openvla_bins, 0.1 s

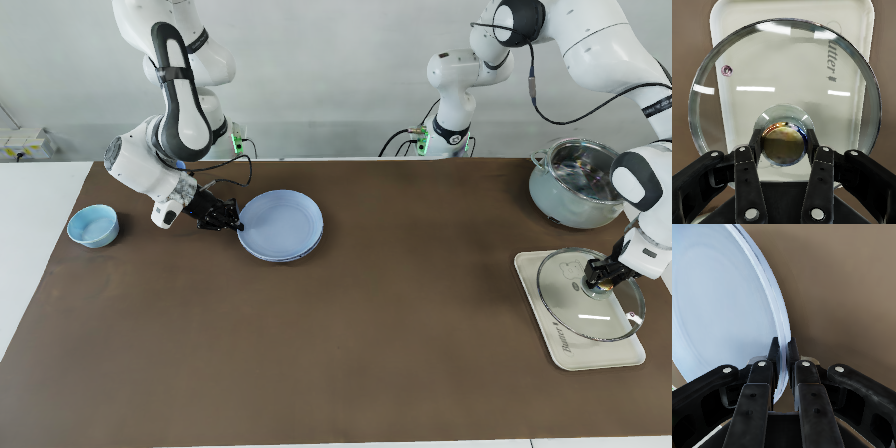R -253 7 1024, 55 43 72, -83 40 39, 7. L 593 130 883, 2 57 82, -100 7 -2, 46. Camera 899, 2 -59 -81

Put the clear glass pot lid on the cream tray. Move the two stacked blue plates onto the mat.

129 130 130 128 128 128 1 128 131 132 128 128 128 18
